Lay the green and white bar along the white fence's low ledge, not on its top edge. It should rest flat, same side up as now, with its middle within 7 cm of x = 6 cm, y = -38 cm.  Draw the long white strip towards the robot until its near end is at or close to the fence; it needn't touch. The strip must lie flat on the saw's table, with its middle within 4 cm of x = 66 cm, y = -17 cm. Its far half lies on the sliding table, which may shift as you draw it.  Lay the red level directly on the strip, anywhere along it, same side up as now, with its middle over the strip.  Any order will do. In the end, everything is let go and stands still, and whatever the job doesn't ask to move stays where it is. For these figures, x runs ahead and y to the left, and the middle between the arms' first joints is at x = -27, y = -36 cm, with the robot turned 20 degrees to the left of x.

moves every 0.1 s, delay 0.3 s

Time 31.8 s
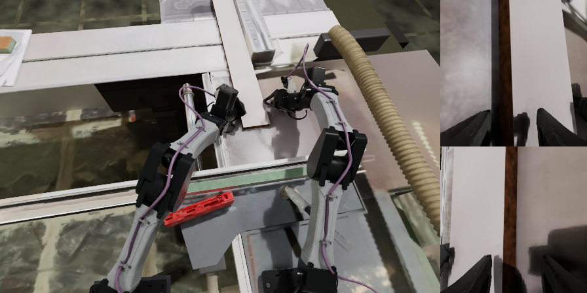C565 R549676380437566541576563516039 L522676375544560567574433512035

R479499492494501498500 L510500496499501501500
R476500490494500499500 L511501495
R475499488493498500500 L515499494499503499500
R476499486493498501500 L522497491500506498500
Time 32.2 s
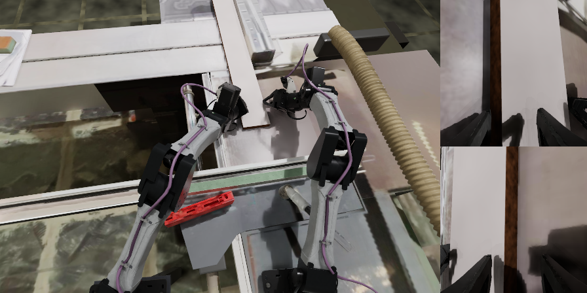C565 R548676380437566541576563515039 L524675375543561566574434512035

R475497480491497503500 L531490484500509495500
R474494474489496504500 L541484477500513493500
R477489465487495504500 L544478466498516492500
R479485455485494504500 L547473456496519491500
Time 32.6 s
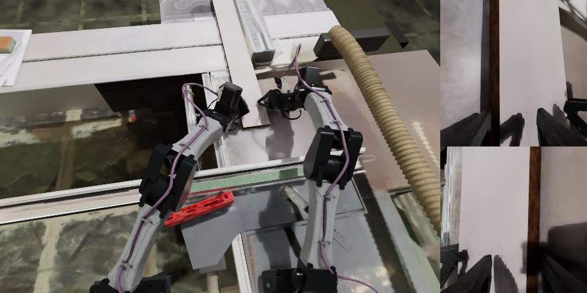C565 R543676379435566539575564517039 L524675375542562566575435513035

R481485447484493504500 L547474447493521491500
R483485444483492504500 L548472443492522491500
R481485455486493504500 L547471453494519491500
R480486455486492505500 L545471452494519490500
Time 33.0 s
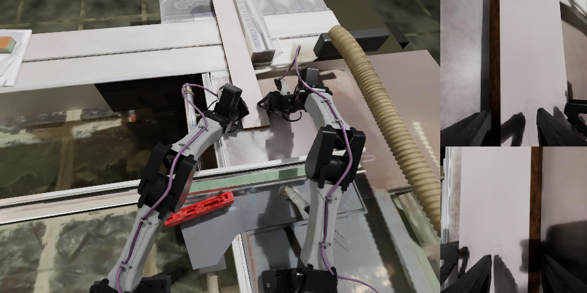C565 R543676375436568536576563516039 L524675372544563564575435513035

R480486453487492505500 L544470451494520489500
R481486447485492505500 L545470445493521489500
R482485444484492505500 L546469443493522489500
R481486453486493505500 L544469452495519489500
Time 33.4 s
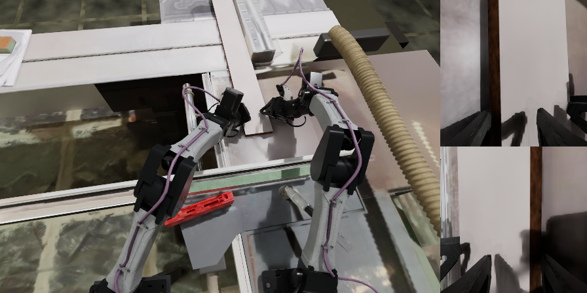C565 R545676367436570530576564514039 L526675365548567556575435513035

R481487452486493505500 L543469451495519489500
R481486450486492505500 L543468450495520488500
R481486445484492505500 L543468445494520488500
R482486442483492505500 L544467442494521488500
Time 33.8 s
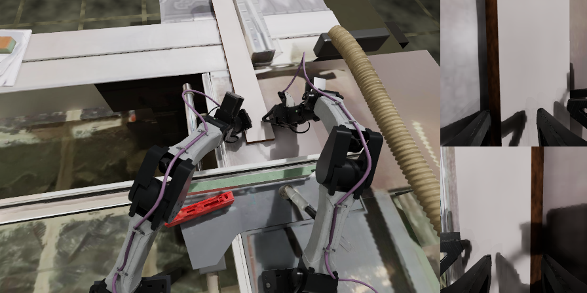C565 R547676359435572524576564514039 L528675356552570548575435513035

R481485451484493505500 L542467451496519488500
R481485450484493505500 L541466452496519488500
R481485448484493505500 L541466451495519487500
R481485441483493505500 L541466446494520487500
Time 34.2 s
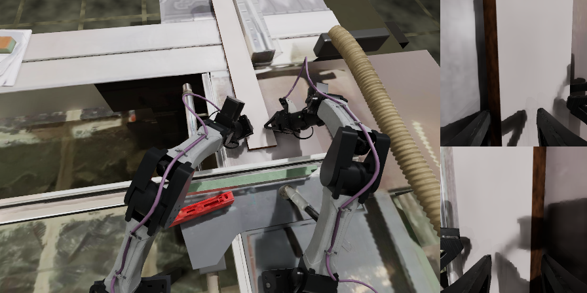C565 R548676351435574518576564514039 L529675348556572541575435513035

R483485438481493505500 L542466442494521487500
R481485447482494506500 L540466451496519487500
R481484447482494506500 L539465452496518487500
R481483445482494506500 L538464452496518487500
